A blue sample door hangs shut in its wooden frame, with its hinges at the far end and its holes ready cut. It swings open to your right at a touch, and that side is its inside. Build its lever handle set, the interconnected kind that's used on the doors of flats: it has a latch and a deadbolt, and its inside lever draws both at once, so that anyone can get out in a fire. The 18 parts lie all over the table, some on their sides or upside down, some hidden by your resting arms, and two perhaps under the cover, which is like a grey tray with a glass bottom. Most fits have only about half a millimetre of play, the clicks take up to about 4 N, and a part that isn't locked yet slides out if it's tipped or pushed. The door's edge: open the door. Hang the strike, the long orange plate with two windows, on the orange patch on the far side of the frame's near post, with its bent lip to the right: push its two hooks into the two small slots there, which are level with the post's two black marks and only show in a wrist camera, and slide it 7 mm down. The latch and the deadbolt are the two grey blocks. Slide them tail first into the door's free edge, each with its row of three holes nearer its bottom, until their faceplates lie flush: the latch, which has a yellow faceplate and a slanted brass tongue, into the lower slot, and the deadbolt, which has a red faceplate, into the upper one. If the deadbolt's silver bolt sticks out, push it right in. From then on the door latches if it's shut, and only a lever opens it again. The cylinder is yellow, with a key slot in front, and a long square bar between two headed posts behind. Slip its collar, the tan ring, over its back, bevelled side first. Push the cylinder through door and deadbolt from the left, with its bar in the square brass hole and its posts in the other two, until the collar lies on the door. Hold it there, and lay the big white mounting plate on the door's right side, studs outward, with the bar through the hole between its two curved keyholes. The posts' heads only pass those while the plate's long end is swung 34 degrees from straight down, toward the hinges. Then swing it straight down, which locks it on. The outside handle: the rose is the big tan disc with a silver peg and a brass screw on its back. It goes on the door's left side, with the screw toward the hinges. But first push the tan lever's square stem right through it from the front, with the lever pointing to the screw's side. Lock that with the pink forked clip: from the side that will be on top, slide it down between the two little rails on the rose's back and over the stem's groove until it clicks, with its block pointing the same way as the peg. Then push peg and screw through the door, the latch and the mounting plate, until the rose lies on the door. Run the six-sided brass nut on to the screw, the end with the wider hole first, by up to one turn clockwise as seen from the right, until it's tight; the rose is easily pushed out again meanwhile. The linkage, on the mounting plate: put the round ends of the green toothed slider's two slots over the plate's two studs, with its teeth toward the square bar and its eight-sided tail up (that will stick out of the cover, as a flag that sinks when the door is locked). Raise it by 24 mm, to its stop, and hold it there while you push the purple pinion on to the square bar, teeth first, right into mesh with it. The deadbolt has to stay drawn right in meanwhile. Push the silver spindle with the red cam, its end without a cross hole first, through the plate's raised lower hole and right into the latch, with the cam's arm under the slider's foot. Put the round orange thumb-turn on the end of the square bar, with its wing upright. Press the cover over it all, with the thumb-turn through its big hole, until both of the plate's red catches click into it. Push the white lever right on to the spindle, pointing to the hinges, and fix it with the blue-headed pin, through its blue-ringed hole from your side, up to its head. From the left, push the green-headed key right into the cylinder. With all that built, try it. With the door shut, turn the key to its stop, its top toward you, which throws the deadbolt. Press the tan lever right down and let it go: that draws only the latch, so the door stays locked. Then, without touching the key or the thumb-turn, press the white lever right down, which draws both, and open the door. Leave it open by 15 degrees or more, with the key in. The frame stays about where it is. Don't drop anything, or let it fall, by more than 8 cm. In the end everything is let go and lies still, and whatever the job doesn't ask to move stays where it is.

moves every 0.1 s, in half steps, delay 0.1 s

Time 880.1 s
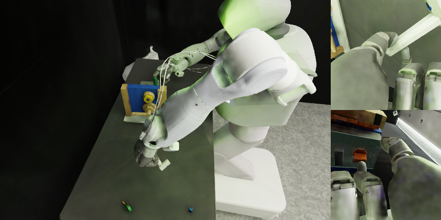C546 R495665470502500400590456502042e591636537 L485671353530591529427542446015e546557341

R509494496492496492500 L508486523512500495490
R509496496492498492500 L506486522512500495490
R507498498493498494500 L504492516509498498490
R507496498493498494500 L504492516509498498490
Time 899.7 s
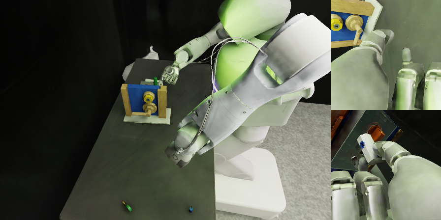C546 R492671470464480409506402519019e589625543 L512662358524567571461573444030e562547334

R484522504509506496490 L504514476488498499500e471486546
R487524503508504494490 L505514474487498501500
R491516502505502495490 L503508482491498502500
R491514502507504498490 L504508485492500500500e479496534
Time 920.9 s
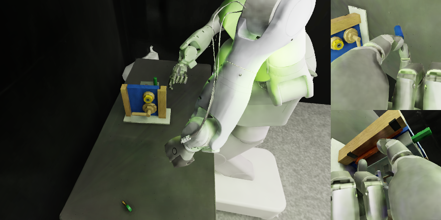C546 R509668459483512402508401486032e586609548 L512655348522586545426545450000e557538360

R516482488501492504500 L497486520508508502500
R516482488503492505500 L496486522508508502500
R516482488503490505500 L496488522508508502500
R516482488503490505500 L497488520506508502500
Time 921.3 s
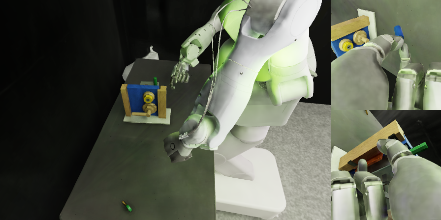C546 R512663456490513401513402486032e587607549 L511652353524584549422546458000e559537359

R516482486503492505500 L497488520506508502500
R508490492 L497492512e510498486
R506490491501494502500 L498492514504504501500e512496485
R510484486501492504500 L499488520506506502500
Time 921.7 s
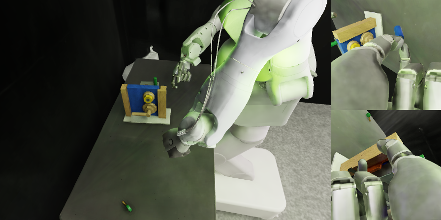C546 R515661453494514401516402485032e587607549 L510650356525583550420547463000e561536358

R511480482500490506500 L498486524508508502500
R510480484500490506500 L498486524508508502500
R513480483500490506500 L498486524508510502500
R513482483501490504500 L498488524506510502500
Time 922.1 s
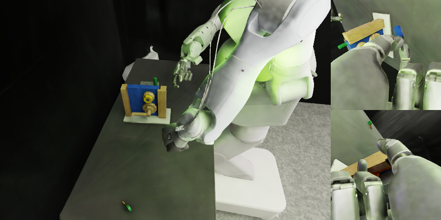C546 R517657450500514401520403486032e587606549 L510647360527581553418548469000e562536357

R510484484501492504500e490488499 L497490520506506502500e511498480
R507484483500492506500e486488498 L499488520506506502500e514498477
R501482482498492506500 L498486524506508502500
R503482480498492506500 L499486527506510502500
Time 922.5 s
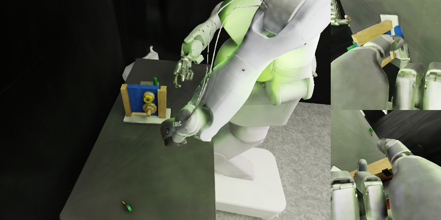C546 R520653446507515401525404487032e585604549 L510644366530578555415548477000e564535354

R504482478498492506500 L500488525505510503500
R504484478498490506500 L498488524505508503500
R503484480498490506500 L498488524506508502500
R503484482498492506500 L500488525506508502500
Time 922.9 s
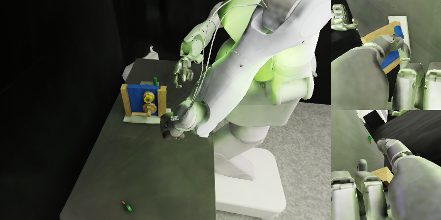C546 R520650442513514402529405491032e582605548 L510642371532577556413547485000e564535356

R499484479498494506500 L500488525506508502500
R494486478497492505500e475492493 L500488525506508502500
R492486477496492507500e473490491 L498486524508508502500
R494484478496494507500 L498486524507508504500
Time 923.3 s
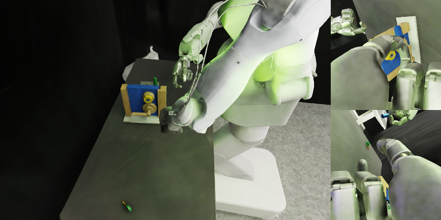C546 R520647438517513402532406494032e579605547 L510640376535575557412547491000e564535357

R494486478497492505500 L499488527505508503500
R494486478497492505500 L499488527506508502500
R494486478496492507500 L500488525506508502500
R495492486497496505500 L500492515504506501500
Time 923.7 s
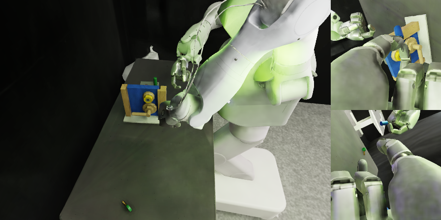C546 R519644433522510403537407499032e574605545 L509637382537572558411546500000e564534358

R493492486497496503500 L498494514504506501500
R494494490e483486493 L499496510
R499496496e490484497 L499498504
hold
